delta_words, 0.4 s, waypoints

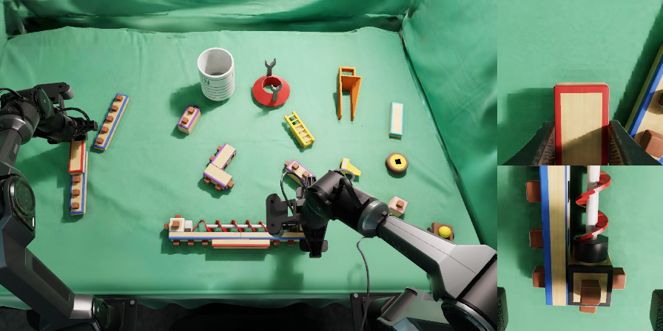R 136 788 189, 0 100 -1, 0 1 100, 86. L -407 808 412, -3 97 25, 99 0 13, 31. Camera 851, 1 92 38, 100 -1 0

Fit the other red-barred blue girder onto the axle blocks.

R right 0 open 1 L right 46 up 26 near 1 cw 21 tipleft 1 close 31
